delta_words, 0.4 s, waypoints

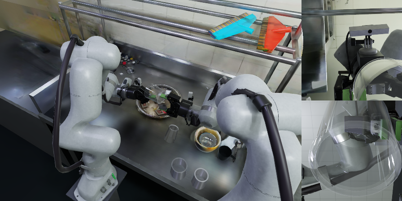R 55 713 748, -88 0 48, 1 100 2, 87. L 18 759 830, 94 -6 -34, -6 -100 2, 7. Camera 984, 0 69 73, 100 0 0

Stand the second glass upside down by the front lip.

R left 25 down 8 away 34 tipnear 1 ccw 3 open 1 L up 1 close 7
